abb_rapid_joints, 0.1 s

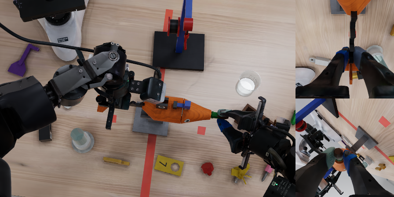R joints 6 8 29 67 74 -25 -73, 301 -148 106, 53 68 -51, -72 3 -70, 13. L joints -54 -22 75 70 -46 -43 71, 306 75 110, 0 -3 -100, -100 2 0, 6. Camera 56 -18 910, 31 4 -95, 12 -99 0
T_ROB_R: MoveAbsJ [5.9,7.8,28.7,67.5,73.9,-25.0,-72.6], vmax, fine, tool0;
T_ROB_R: g_MoveTo 13.1;
T_ROB_L: MoveAbsJ [-54.3,-21.7,75.4,69.7,-46.0,-43.3,71.5], vmax, fine, tool0;
T_ROB_L: g_MoveTo 6.0;

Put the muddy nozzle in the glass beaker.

T_ROB_R: MoveAbsJ [6.5,10.1,30.0,65.5,74.0,-24.2,-72.6], vmax, fine, tool0;
T_ROB_R: g_MoveTo 0.0;
T_ROB_L: MoveAbsJ [-54.6,-21.6,75.9,69.3,-45.9,-43.1,72.4], vmax, fine, tool0;
T_ROB_L: g_MoveTo 0.0;
